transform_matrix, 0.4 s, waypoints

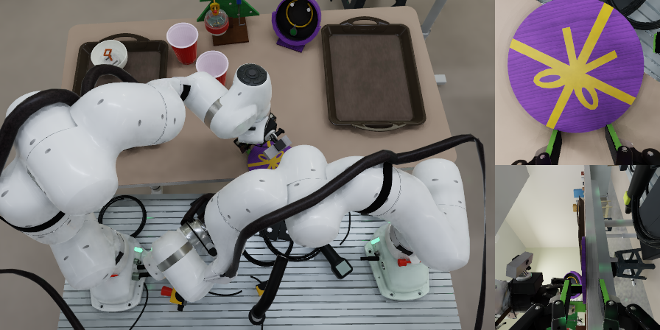R 145 13 3, 60 -80 0, 0 -1 -100, 41. L 293 -13 9, -1 1 -100, -62 78 1, 60. Camera -223 25 1105, 38 -1 -93, -6 -100 -1
right matrix: -0.796 -0.001 0.605 0.145 -0.605 -0.006 -0.796 0.013 0.005 -1.000 0.004 0.003; gripper: 0.041
left matrix: -0.783 -0.622 -0.008 0.293 -0.622 0.783 0.005 -0.013 0.003 0.009 -1.000 0.009; gripper: 0.060

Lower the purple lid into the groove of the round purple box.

right matrix: -0.795 0.001 0.607 0.146 -0.607 -0.005 -0.795 0.013 0.002 -1.000 0.005 0.002; gripper: 0.042
left matrix: -0.777 -0.630 0.001 0.283 -0.630 0.777 0.001 -0.022 -0.002 0.000 -1.000 0.009; gripper: 0.059
